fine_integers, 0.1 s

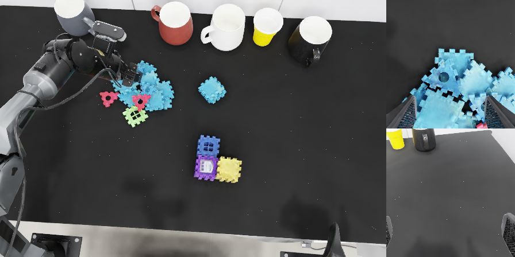R 97 -330 201, 89 -13 -44, -15 -99 -2, 100. L 452 165 59, 31 -31 -90, -38 -91 19, 63. Camera 98 -28 798, 28 2 -96, 8 -100 0
9713,-33007,20137,26014,-2069,16285,9980,45179,16493,5924,27859,-4962,5417,6273

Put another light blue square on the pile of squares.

9712,-33012,20138,26013,-2069,16285,9980,44305,17343,6245,25972,-9187,6782,6286
